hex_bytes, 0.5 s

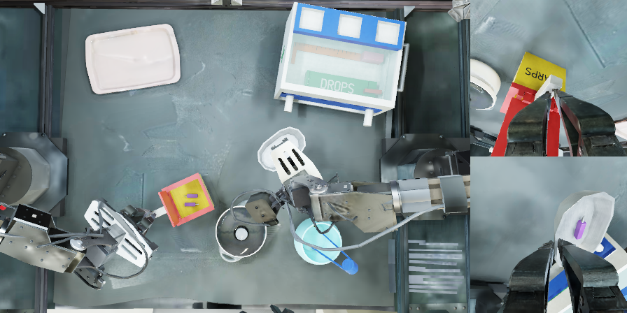R 138 728 32, -4 95 31, -57 -28 77, 3. L -160 752 -85, 31 94 14, -78 17 61, 0. Camera 861, 3 100 6, 100 -3 0

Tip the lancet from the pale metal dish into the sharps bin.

A5483476E809A0F415FFF800800800800800800FFF
